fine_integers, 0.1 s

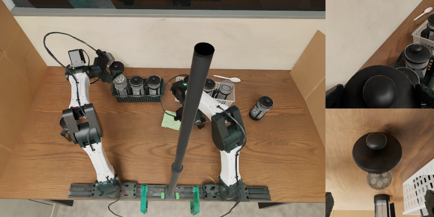R 347 -143 115, 10 -46 -88, 98 19 1, 91. L 514 270 271, 61 -70 -37, -79 -59 -19, 71. Camera -153 43 979, 53 0 -85, 2 -100 1
34696,-14285,11500,17396,20927,-4235,9062,51441,27021,27140,20239,-11749,15026,7087

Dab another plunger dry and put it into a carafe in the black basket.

34680,-14318,10632,17024,20993,-4708,9136,51456,27022,27356,20176,-11817,15100,2958
